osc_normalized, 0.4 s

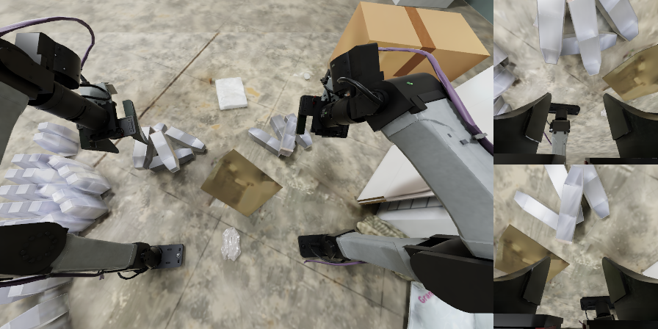R 352 -238 223, 52 -3 -86, -12 -99 -4, 87. L 331 321 224, 21 -2 -98, 23 -97 7, 87. Camera 96 -5 613, 37 -5 -93, -6 -100 3

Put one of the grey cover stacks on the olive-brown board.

[0.172, 0.038, -0.200, 0.017, 0.306, -0.115, -1.00, 0.148, -0.080, -0.243, -0.028, 0.204, 0.199, -0.88]
